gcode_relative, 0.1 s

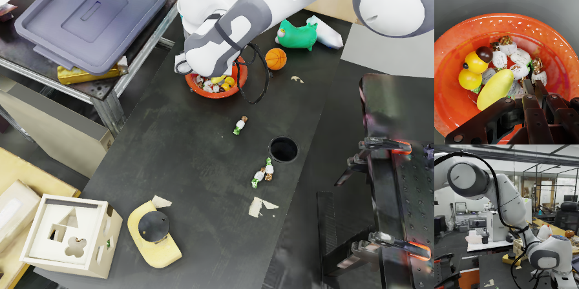R 572 -388 49, 0 -9 -100, 100 0 0, 8. Camera 503 243 868, 2 -45 -89, -100 -7 1

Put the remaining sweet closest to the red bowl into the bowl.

G91 G1 X1.2 Y-0.2 Z-1.4 A0.1 B-0.2 C-0.2 S0.1
